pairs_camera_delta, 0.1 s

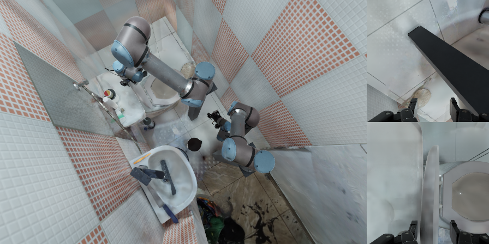R -427 -317 1453, -1 16 99, 86 -50 9, 50. L 278 -84 1811, -41 -42 81, -89 -1 -45, 50. Camera 2267, 0 -16 -99

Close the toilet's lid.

R: position x=+10 y=-4 z=+7 rotation rx=-0.2 ry=+0.3 rz=+0.1 grip=-1 | L: position x=+0 y=+0 z=+0 grip=-1
